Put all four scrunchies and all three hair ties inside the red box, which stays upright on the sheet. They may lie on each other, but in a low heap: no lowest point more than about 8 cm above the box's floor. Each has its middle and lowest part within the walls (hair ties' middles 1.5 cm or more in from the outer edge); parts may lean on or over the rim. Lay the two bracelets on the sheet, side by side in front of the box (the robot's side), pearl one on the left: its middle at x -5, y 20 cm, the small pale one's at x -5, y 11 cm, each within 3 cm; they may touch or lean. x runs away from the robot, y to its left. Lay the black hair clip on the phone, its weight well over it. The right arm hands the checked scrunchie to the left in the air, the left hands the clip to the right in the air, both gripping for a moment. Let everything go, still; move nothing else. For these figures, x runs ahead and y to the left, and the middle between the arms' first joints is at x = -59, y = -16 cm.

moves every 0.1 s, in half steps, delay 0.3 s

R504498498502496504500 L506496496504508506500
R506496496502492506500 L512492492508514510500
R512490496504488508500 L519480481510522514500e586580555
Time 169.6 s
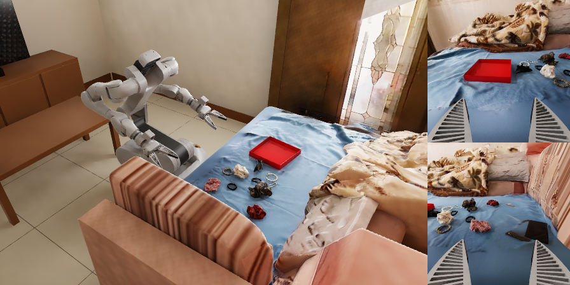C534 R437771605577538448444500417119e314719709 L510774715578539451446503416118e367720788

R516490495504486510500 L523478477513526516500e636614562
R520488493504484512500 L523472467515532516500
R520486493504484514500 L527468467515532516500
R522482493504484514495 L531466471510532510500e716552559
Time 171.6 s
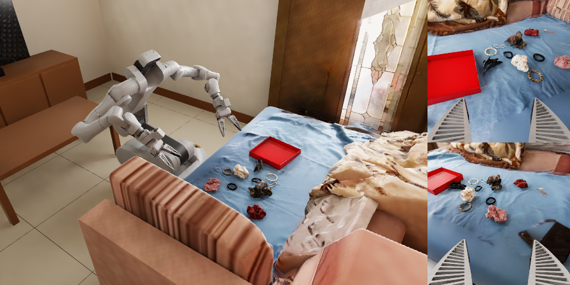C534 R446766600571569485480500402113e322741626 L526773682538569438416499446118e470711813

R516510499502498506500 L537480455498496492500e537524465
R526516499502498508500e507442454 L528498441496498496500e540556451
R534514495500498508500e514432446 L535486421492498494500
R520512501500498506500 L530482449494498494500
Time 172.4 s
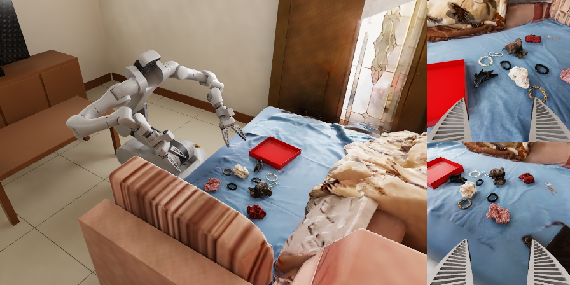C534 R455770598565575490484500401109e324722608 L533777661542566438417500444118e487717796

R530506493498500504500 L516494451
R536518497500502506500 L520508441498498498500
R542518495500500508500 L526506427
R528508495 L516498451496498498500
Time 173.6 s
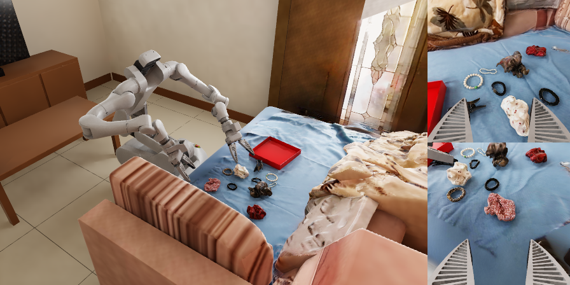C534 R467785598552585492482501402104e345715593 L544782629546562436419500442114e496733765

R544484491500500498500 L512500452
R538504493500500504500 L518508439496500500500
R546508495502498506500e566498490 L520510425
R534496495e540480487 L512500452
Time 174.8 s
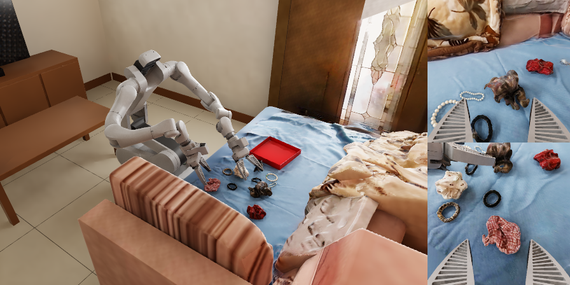C534 R489787594545589493483501401104e377722588 L554788599550558435421500439114e497733737

R520484487500502498500 L505498480
R516488489 L505498484498500500500
R510498498 L504500486
R504502500e506478492 L504500486
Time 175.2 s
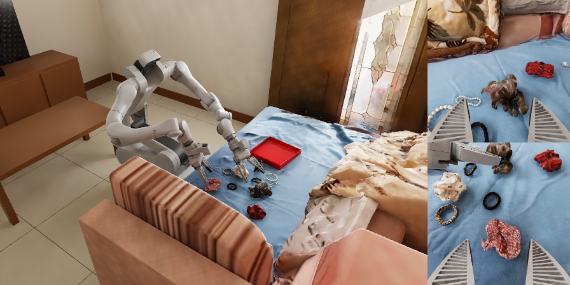C534 R491788594544590493483501401104e379720587 L555788594550558435421500439114e497731732

R504502498e506472490 L504500486
R516484487498502498500 L504498488
R512488492 L502498492
R506496498 L500498496
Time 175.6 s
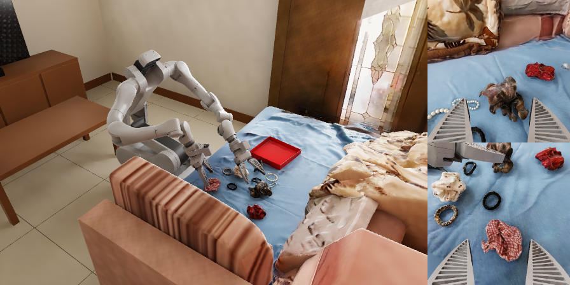C534 R492789594543590494483501401104e380718587 L556788592550557435421500439114e497730730

hold
hold
hold
hold
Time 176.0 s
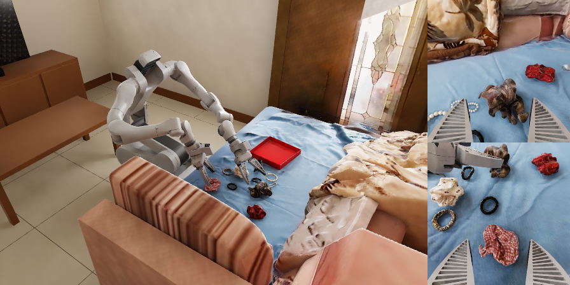C534 R494787593543590492482500402104e381716586 L557788591550557435421500439114e497730729

R508516498 L507510484
R516534495 L519520471
R520550495 L527526463
R522554497 L529526459
R518544499 L523520467
R514534502 L517512475
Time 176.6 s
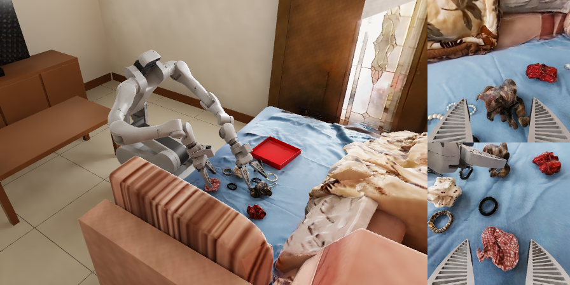C534 R496791592543590492482500402104e383717587 L559791587550557435421500439114e496728724

R510522500 L511508484
R508516500e506496500 L508504488
R506510498500500500492e504492498 L506502492498500498492
R510496492498500498492 L504502496498500498492
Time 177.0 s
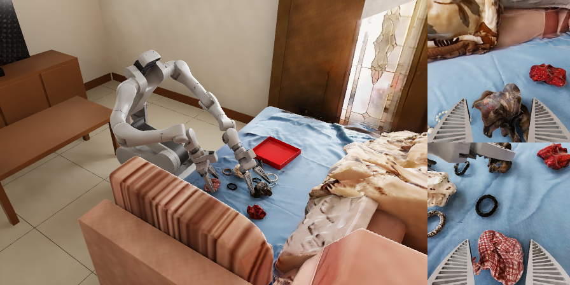C534 R499798591543590493482501402104e385721589 L563796582550557435421500439114e495723716

R500500500500500500500 L500500500
R500500500 L500500500
hold
hold
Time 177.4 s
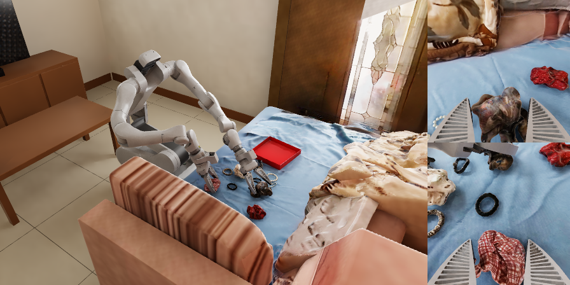C534 R499800592543590493482501402096e386721589 L564796580551556434421500439106e494722714

hold
hold
R504498496 L500506502
R506500494 L498508504
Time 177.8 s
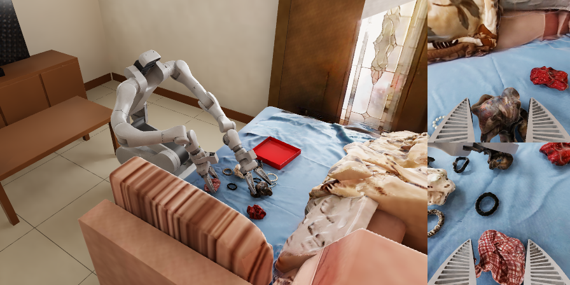C534 R499800592542590493482501402096e386721589 L564796580551556434421500439106e494722714

R506500496498500498460 L498506504500500500460
R502500498498500498460 L500504502500500500460
R502500500500500500460 L502502502500500500460
R498504498500500502460 L502502502500500500460
R488512496500500504460 L500502502500500500460
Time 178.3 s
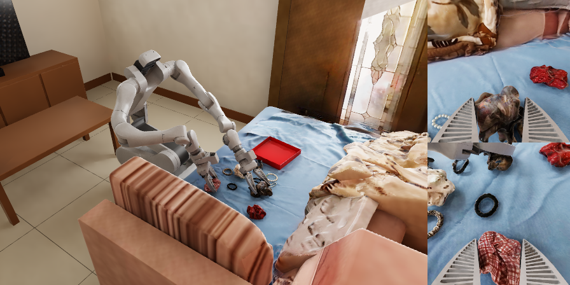C534 R500800591543590493482501402073e387721589 L564796580550556434421500439088e494722714

R484516497500500504464 L500502502500500500460
R484516499500500504483
R494508500
R496504500
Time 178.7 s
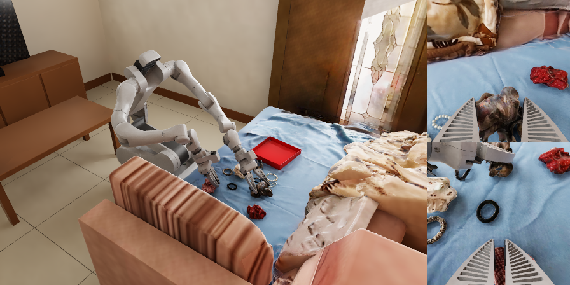C534 R502799591544590493482501402009e387721589 L564796580550556434421500439085e494722714

hold
R498482500 L498482504
R496462502 L496462506
R498434502 L494440508500500500460
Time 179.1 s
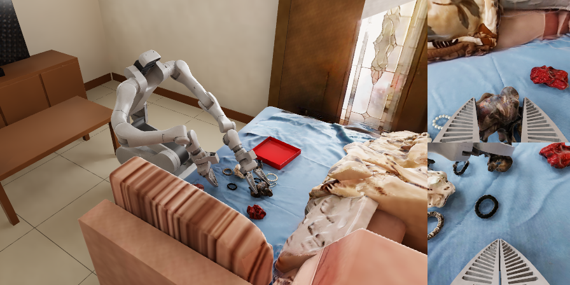C534 R500800591543590493482501402000e387721589 L564796580550556434421500439084e494722714

R500420500 L494428510500500500460
R502424498 L496432508500500500460
R502434498 L498442508500498500460
R504460498e498468488 L500462504
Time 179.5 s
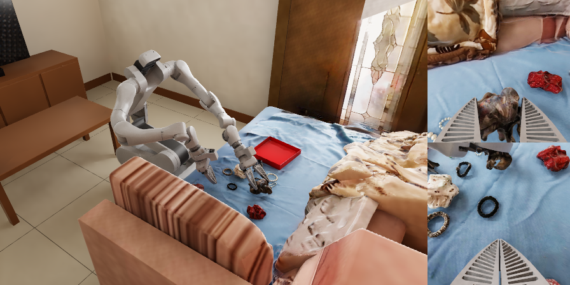C534 R498793592542591493482501402000e387718588 L563788582550556434420500439079e496723718

R506480498e496478492 L502482500
R510482498 L502492500
R508486500 L504492498
R506490502 L504492498
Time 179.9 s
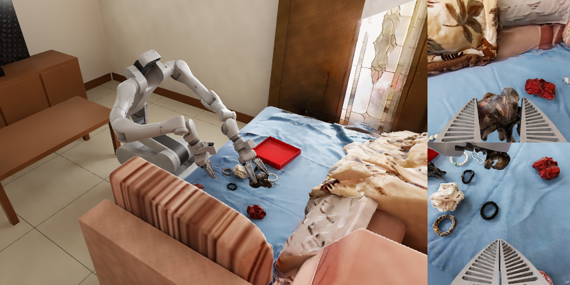C534 R497785592541591493483500401000e387713586 L562780583550556435421500439079e498722720

R508492504 L502494498e498506500
R506494504 L500496498e496508502
R504496502 L494502498
hold
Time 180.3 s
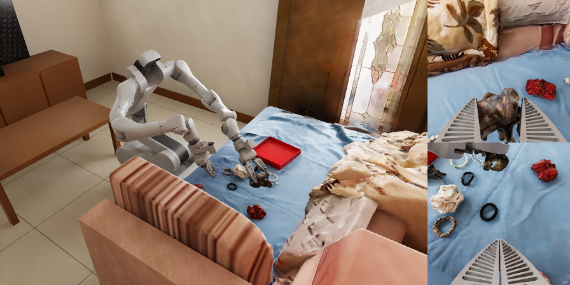C534 R498784591542590493483500402000e387712585 L563779583551556435421500439079e498722720

hold
hold
hold
hold
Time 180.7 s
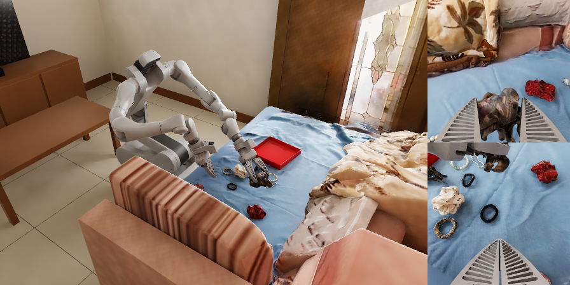C534 R498783591543590493482501402000e387712585 L562779583551556435421500439079e497722720

hold
R490500496500500500529 L513504524500500498507
R482500493500500502529 L526508549500498498500
R478504491500500502535 L538514571502494498500
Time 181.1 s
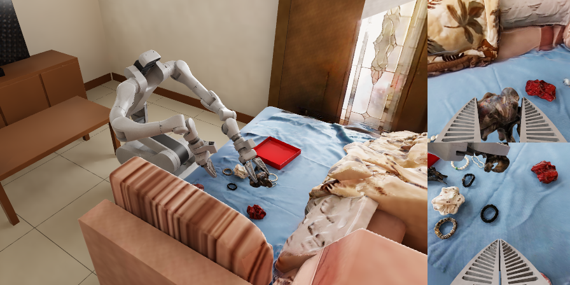C534 R498783592543590493482501402000e387712585 L562779583551556435421500439079e498723721

R476506493500500504518 L538514573502494500500
R476506493500500504509e482480493 L538514573504494500500
R482506495e486478492 L526510547
R490492488498500500516 L524508547502496500500
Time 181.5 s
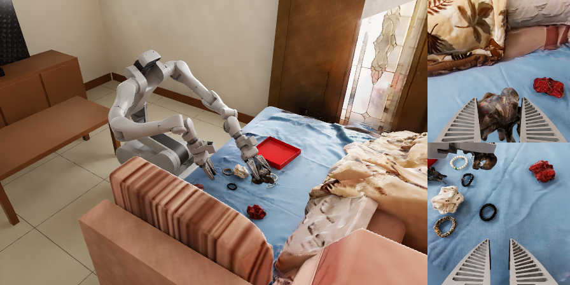C534 R496782590543590493482501402038e385711585 L567780592552555435422501437079e499725728

R482498489498500500516 L528506559500494500500e497518540
R472506489500498502509 L538508573502494500500e498520548
R480506491 L519512545
R478506489498500504516 L519510545504496500500
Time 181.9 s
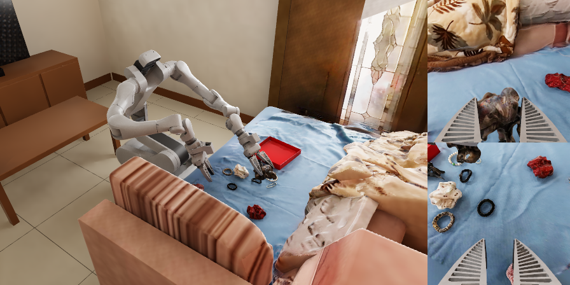C534 R493783589541591493482501402053e382708584 L572780602554556437424502435079e500727735

R472508489498500504516 L528506557
R464508489500500504509e476484497 L536506573502494498500
R474508493e484484497 L524508549
R481498485498500502516 L522508547
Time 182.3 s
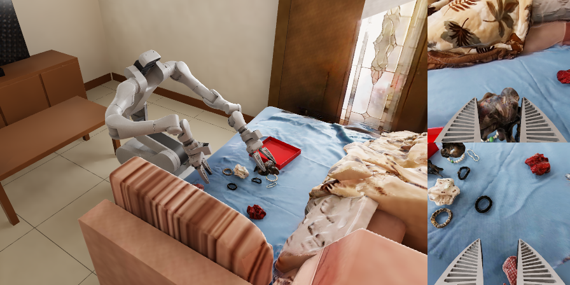C534 R490783588541591493482501402068e379707583 L577781612556557440426503433079e500729742

R477498485498500502516 L530504557502496500500
R467506485498498504509 L538504571502494500500
R476506489 L521506545
R476506489500498504516 L522506547502496500500
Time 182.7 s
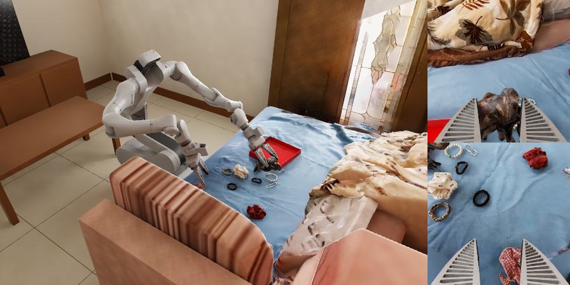C534 R485783586539592494482501402083e376705583 L583782623558557441427504432079e500730750

R472504489500500504515 L526504555502496500500e493506532
R467504483498500504508 L534506569502494498500e491506538
R476504491 L517512545
R478504491 L521510545502496500500
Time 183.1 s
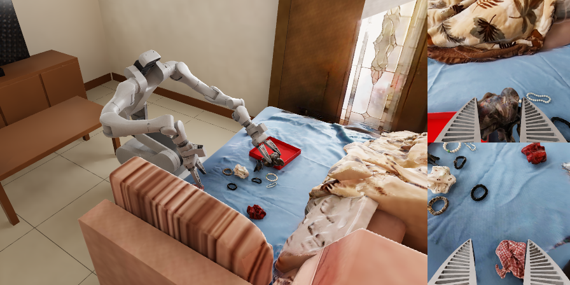C534 R481784585538592495483501402098e373704583 L589782633560557444429504429079e500729756

R474506489500498504500 L530504557
R468508487 L536504567502494498500
R467506485 L532524563502494498500
R466506487498500504500 L526544553502494500500
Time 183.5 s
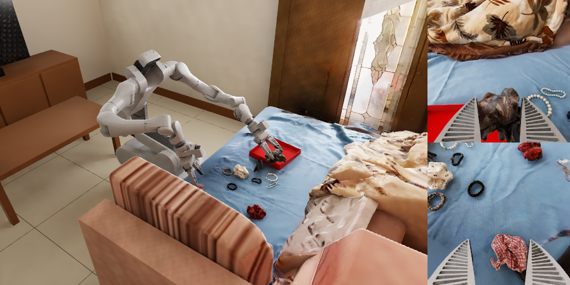C534 R477784583537593495483501402102e370704583 L593783643562557446431506428079e499730762

R474508491 L519534535
R478508493 L509534516
R474508493500500504500e488488500 L504542506
R478506493e492486500 L500538504e490520494
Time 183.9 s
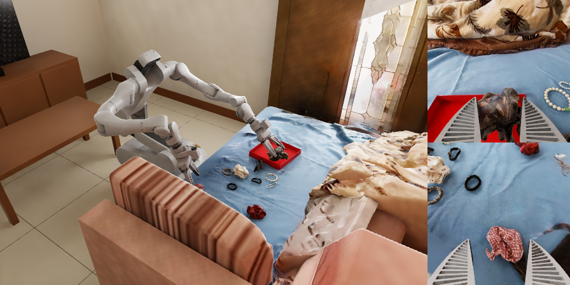C534 R472784581536593495483501402102e366703583 L599788654564557449434507425079e497729767

R496494490 L500522500e492516494
R502496494 L496514498500498500520
R498504496 L498508500500498500520
R496504496 L498500502500500500513
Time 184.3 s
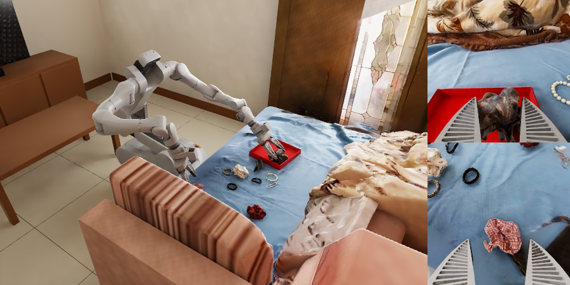C534 R469785580534594495483501402102e364702583 L600794655564557449434507425079e496731767

R496504498 L498492502
L492474510
L485458517
L483450519
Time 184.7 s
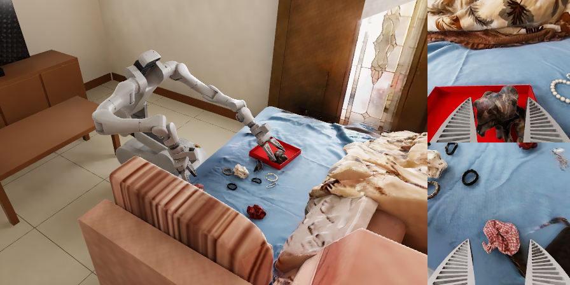C534 R469784580534594495483501402102e364701583 L599795655564557449434507425096e496732767

L483456517
L486462512
L490470510
Re502488498 L494482508
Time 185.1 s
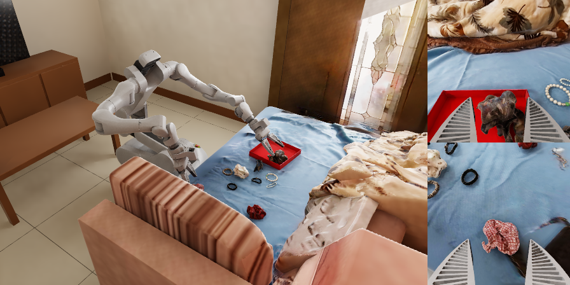C534 R469785580534594494483500402102e364701583 L596786657564557449434507425096e495731770

Re502488498 L496486506
R512484494 L496484506
R504496500 L498484504
R496508504 L500486504
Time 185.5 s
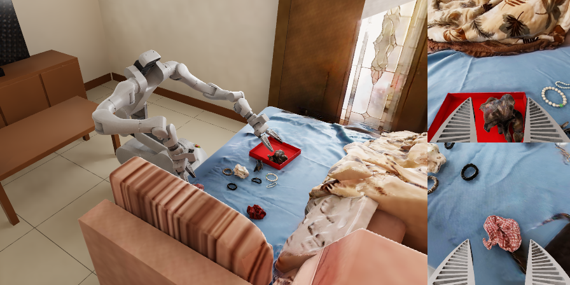C534 R467786580533594495483501401102e364701583 L594780659564557449434507425096e495730773

R496506502 L500486504
L500484504
L500486504
L500486504
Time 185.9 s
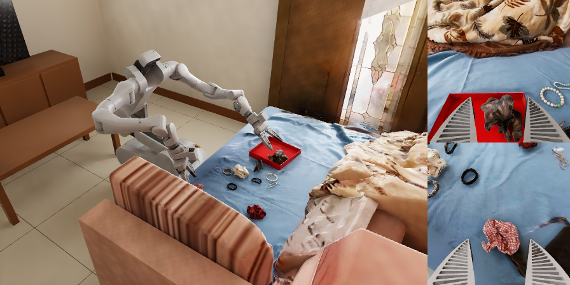C534 R468785580534594494483500402102e364700583 L594778659564557449434507425096e495730773

L500490502
L502494502
L502496502
hold
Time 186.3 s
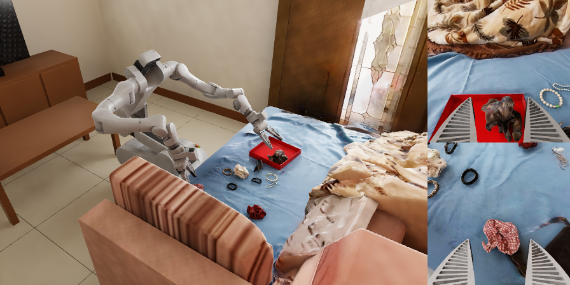C534 R469785580534594494483500402102e364700583 L593776660564557449434507425096e495730774

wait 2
R518502505498500496495 L478504487504500506500
R536504509498500490495 L451510472506502512500
R544508513498500488494 L437508456507504516495
R544510515498502488494 L437508456509502516495
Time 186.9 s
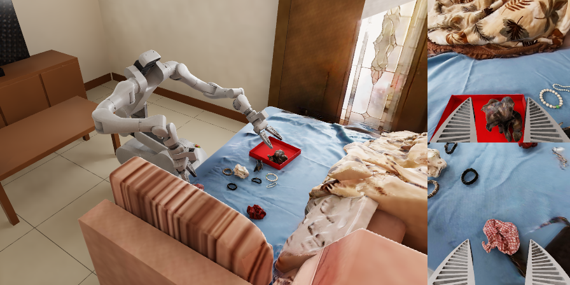C534 R469785580534594494483500402101e364700583 L593776660564558450435507425096e495730773

R545510517498502488494 L437508456509502516500
R526508511500500492494 L457504467504502510500e515484475
R528508511500500492494 L457504469504504512500e519476479
R540506513498502490494 L461502477508500512500
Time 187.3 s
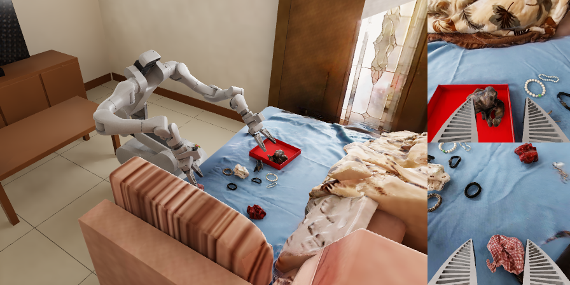C534 R478785582543590492482500402091e365702583 L581778654557568453433505426091e497731765

R549506516498502486494 L443506462509502516500
R530508511500500492494 L457504467504502510500e513484472
R528510513500500492494 L459504469504502510495e523464483
R540506511498502488494 L459502475508500512495
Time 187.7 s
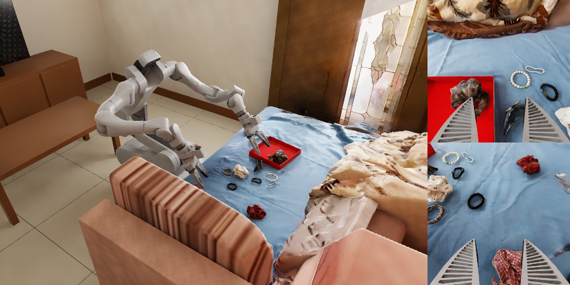C534 R486785583549586490481499402082e366703583 L571780648550575456432503427091e500729758

R549508516498502486494 L451500468508500514500
R530508513500500492494 L500480494504494506500e544380503
R528512513500500492494 L510468490502492504500e528406485
R538514511498502490494 L467488471506498512500
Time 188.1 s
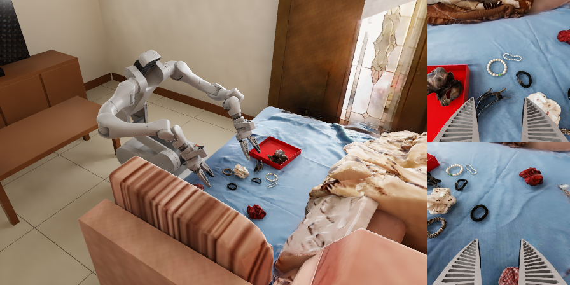C534 R495786585556582488480500402072e367706584 L555785639538582458428499431086e505720752

R545518517498502488494e514536508 L457486459506500512500
R528514511500502492494e508530508 L479480469
R518526513502502494494 L477488469502500506495
R526522507498502492494 L463504473506500512495e501460454
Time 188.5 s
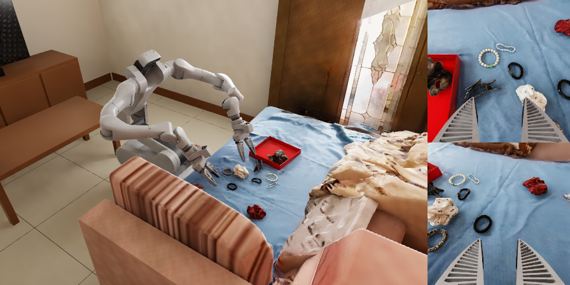C534 R503786587562577487480499402062e369709584 L549786636532587464429497430086e511701748

R528518507498502492494 L463500469504502510500
R520518507500502494494 L473492469502502508500
R516516505500500494494 L473504479504500508500
R512514506500500496494 L480510487504500506500e497466470
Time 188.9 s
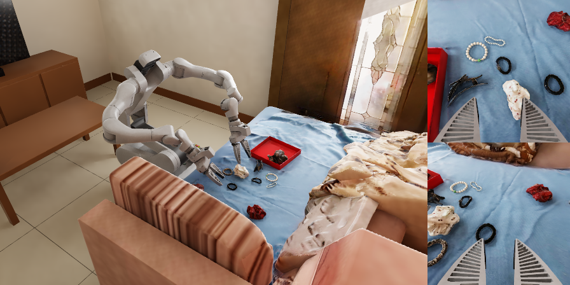C534 R509789589567573485479500402052e371714585 L542785631526591467429495430081e511693740

R510514506500502498494 L488506488502500504500e497464476
R510512504500502498494 L496496486500500502500
R508512502500500498494 L494500488500500502500
R506512500500500498494 L490506492502500504500
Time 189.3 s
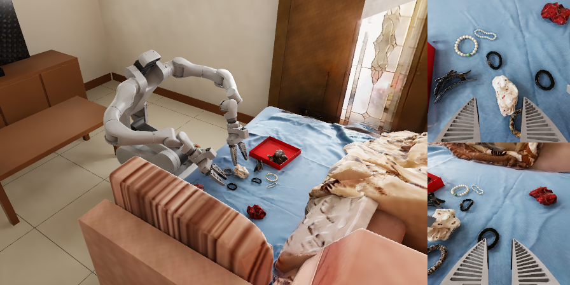C534 R512791590570570485479500402042e372716586 L536787628521593469429493430081e511689734

R506510502500502498494 L490508492e493468476
R506510502500502498494 L490508492502502504500e493460476
R504510502 L500490486
R500510500 L502494492
